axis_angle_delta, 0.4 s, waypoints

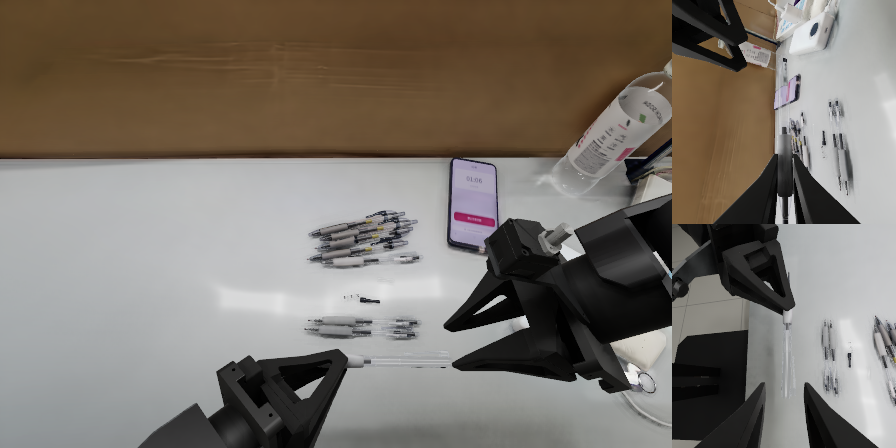R 442 -18 180, -12 67 -73, 98 -4 -19, 29. L 435 86 132, 57 -77 -29, -44 2 -90, 11. Camera 384 106 485, 48 -7 -87, -5 -100 5

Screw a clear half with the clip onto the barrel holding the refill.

right position: -0.5 -4.4 0.2; rotation: -0.92 -0.39 0.04 2.1; gripper: 3.0
left position: 2.3 -0.2 -1.9; rotation: 0.10 0.99 -0.04 15.4; gripper: 0.5
